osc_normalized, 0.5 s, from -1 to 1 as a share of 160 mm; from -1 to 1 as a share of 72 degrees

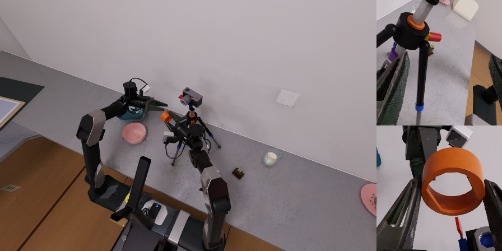R 323 38 422, 38 92 7, 30 -20 93, 51. L 407 117 372, 23 -97 -7, -81 -23 54, 70. Camera -161 -277 1152, 54 24 -81, 41 -91 0

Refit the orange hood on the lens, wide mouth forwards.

[-0.002, -0.137, -0.082, -0.021, 0.072, 0.177, 0.79, -0.361, -0.152, 0.125, -0.041, -0.029, -0.165, -0.62]
